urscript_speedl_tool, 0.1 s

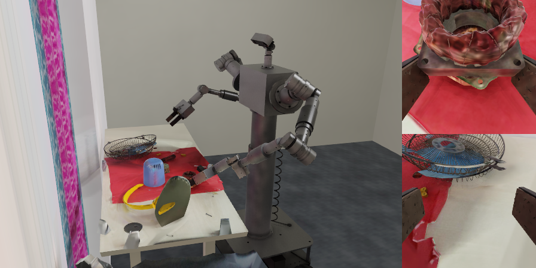R -193 712 2177, -73 63 -28, -37 -1 93, 78. L -30 838 1612, -60 64 49, 64 1 77, 71. Camera 876, 0 34 94, 100 0 0

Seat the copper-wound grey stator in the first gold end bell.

speedl(in_tool([0.000, 0.000, 0.000, 0.00, 0.00, 0.00]), a=5) # right
rq_move(1) # right
speedl(in_tool([0.003, 0.001, -0.005, 0.00, 0.00, 0.00]), a=5) # left
rq_move(154) # left
